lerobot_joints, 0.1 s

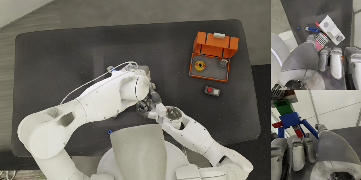R joints 12 -36 47 107 55 -12 -3, 448 -32 151, 84 30 45, 5 -87 48, 40, tips -50 -73 197, -47 -120 196, -23 -77 97, -4 -81 91, 15 -88 82. L joints 141 -17 -35 103 -95 33 13, 418 10 302, 33 46 -83, 50 -83 -26, 61, tips -51 64 200, -50 136 199, -21 75 100, -1 76 94, 18 83 84. Camera 75 26 1538, 24 -2 -97, -10 -100 0
{"right_j1.pos": 12.5, "right_j2.pos": -36.1, "right_j3.pos": 46.7, "right_j4.pos": 106.7, "right_j5.pos": 54.9, "right_j6.pos": -12.4, "right_j7.pos": -2.8, "right_grip.pos": 42, "right_thumb_x.pos": -50.0, "right_thumb_y.pos": -73.5, "right_thumb_z.pos": 197.1, "right_index_x.pos": -47.1, "right_index_y.pos": -120.1, "right_index_z.pos": 196.3, "right_middle_x.pos": -23.1, "right_middle_y.pos": -77.5, "right_middle_z.pos": 96.9, "right_ring_x.pos": -3.6, "right_ring_y.pos": -80.6, "right_ring_z.pos": 90.8, "right_little_x.pos": 15.4, "right_little_y.pos": -87.6, "right_little_z.pos": 81.9, "left_j1.pos": 141.2, "left_j2.pos": -16.7, "left_j3.pos": -35.0, "left_j4.pos": 102.9, "left_j5.pos": -95.3, "left_j6.pos": 32.5, "left_j7.pos": 13.2, "left_grip.pos": 61, "left_thumb_x.pos": -50.7, "left_thumb_y.pos": 63.7, "left_thumb_z.pos": 200.0, "left_index_x.pos": -49.7, "left_index_y.pos": 135.6, "left_index_z.pos": 199.5, "left_middle_x.pos": -20.6, "left_middle_y.pos": 75.3, "left_middle_z.pos": 100.4, "left_ring_x.pos": -1.0, "left_ring_y.pos": 76.0, "left_ring_z.pos": 94.3, "left_little_x.pos": 18.2, "left_little_y.pos": 82.8, "left_little_z.pos": 84.4}

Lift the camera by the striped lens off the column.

{"right_j1.pos": 12.8, "right_j2.pos": -35.8, "right_j3.pos": 46.8, "right_j4.pos": 106.7, "right_j5.pos": 55.1, "right_j6.pos": -12.8, "right_j7.pos": -2.7, "right_grip.pos": 41, "right_thumb_x.pos": -50.0, "right_thumb_y.pos": -73.5, "right_thumb_z.pos": 197.2, "right_index_x.pos": -47.2, "right_index_y.pos": -120.2, "right_index_z.pos": 196.3, "right_middle_x.pos": -23.1, "right_middle_y.pos": -77.5, "right_middle_z.pos": 96.9, "right_ring_x.pos": -3.6, "right_ring_y.pos": -80.6, "right_ring_z.pos": 90.8, "right_little_x.pos": 15.4, "right_little_y.pos": -87.6, "right_little_z.pos": 81.9, "left_j1.pos": 141.0, "left_j2.pos": -16.9, "left_j3.pos": -35.3, "left_j4.pos": 103.0, "left_j5.pos": -95.6, "left_j6.pos": 32.2, "left_j7.pos": 12.9, "left_grip.pos": 64, "left_thumb_x.pos": -50.6, "left_thumb_y.pos": 63.9, "left_thumb_z.pos": 200.0, "left_index_x.pos": -49.7, "left_index_y.pos": 135.7, "left_index_z.pos": 199.5, "left_middle_x.pos": -20.6, "left_middle_y.pos": 75.3, "left_middle_z.pos": 100.4, "left_ring_x.pos": -1.0, "left_ring_y.pos": 76.1, "left_ring_z.pos": 94.3, "left_little_x.pos": 18.2, "left_little_y.pos": 82.8, "left_little_z.pos": 84.4}
